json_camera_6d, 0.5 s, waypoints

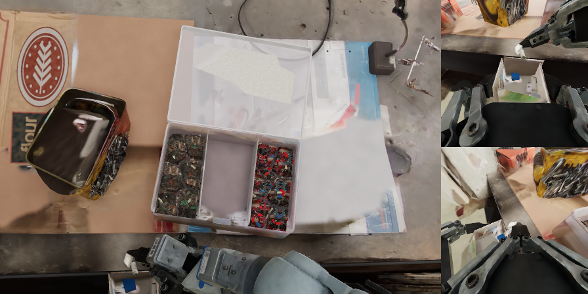R -144 172 820, -80 -5 60, 31 -89 34, 0. L -143 232 832, -25 -60 76, 97 -17 18, 83. Camera 849, 8 -33 -94
{"right": {"position": [-0.144, 0.172, 0.820], "rotation": [-0.518, -0.458, -0.722, 0.312, -0.887, 0.339], "gripper": 0.000}, "left": {"position": [-0.143, 0.232, 0.832], "rotation": [-0.023, -0.782, -0.623, 0.968, -0.174, 0.183], "gripper": 0.083}}

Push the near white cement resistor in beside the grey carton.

{"right": {"position": [-0.144, 0.185, 0.816], "rotation": [-0.543, -0.375, -0.751, 0.174, -0.925, 0.337], "gripper": 0.000}, "left": {"position": [-0.144, 0.232, 0.832], "rotation": [-0.028, -0.782, -0.623, 0.966, -0.183, 0.185], "gripper": 0.076}}
